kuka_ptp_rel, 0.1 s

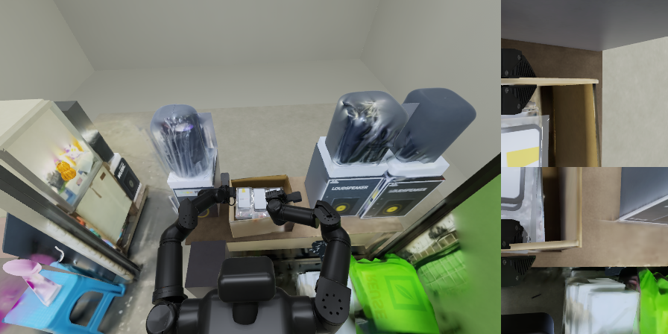R joints -84 -30 104 -89 -168 -63 -82, 501 -220 192, 1 -27 -96, -100 -5 1, 7. L joints 86 169 51 -49 146 21 30, 706 107 182, 53 1 -85, 2 -100 -1, 6. Camera -73 -33 1329, 66 0 -75, -3 -100 -3

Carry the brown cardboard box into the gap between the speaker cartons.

R: PTP_REL {A1 0.37, A2 0.11, A3 -0.06, A4 0.37, A5 -0.03, A6 0.15, A7 0.30}
R: GRIP(0.0)
L: PTP_REL {A1 0.39, A2 0.32, A3 -0.07, A4 0.68, A5 -0.06, A6 0.10, A7 -0.28}
L: GRIP(0.0)
